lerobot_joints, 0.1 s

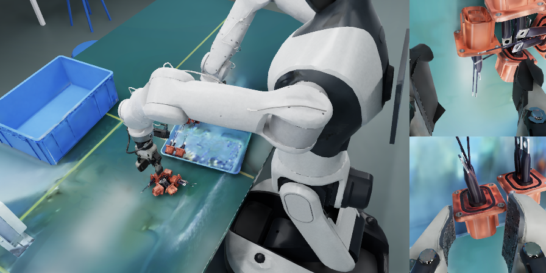R joints 28 -94 -74 -90 5 -6 1, 434 -53 58, 19 31 -93, 98 2 21, 36. L joints -15 -71 57 -66 9 -49 -37, 434 276 66, -20 14 -97, -98 -2 20, 55. Camera -48 752 980, 32 -58 -75, -88 -48 0
{"right_j1.pos": 28.5, "right_j2.pos": -93.6, "right_j3.pos": -73.9, "right_j4.pos": -90.2, "right_j5.pos": 4.8, "right_j6.pos": -6.2, "right_j7.pos": 0.9, "right_grip.pos": 30, "left_j1.pos": -14.9, "left_j2.pos": -70.7, "left_j3.pos": 56.5, "left_j4.pos": -66.3, "left_j5.pos": 9.0, "left_j6.pos": -48.8, "left_j7.pos": -37.1, "left_grip.pos": 46}

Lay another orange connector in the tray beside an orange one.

{"right_j1.pos": 27.9, "right_j2.pos": -93.7, "right_j3.pos": -74.0, "right_j4.pos": -89.8, "right_j5.pos": 4.7, "right_j6.pos": -5.9, "right_j7.pos": 0.9, "right_grip.pos": 21, "left_j1.pos": -13.2, "left_j2.pos": -71.7, "left_j3.pos": 56.6, "left_j4.pos": -63.9, "left_j5.pos": 9.0, "left_j6.pos": -49.8, "left_j7.pos": -36.9, "left_grip.pos": 45}
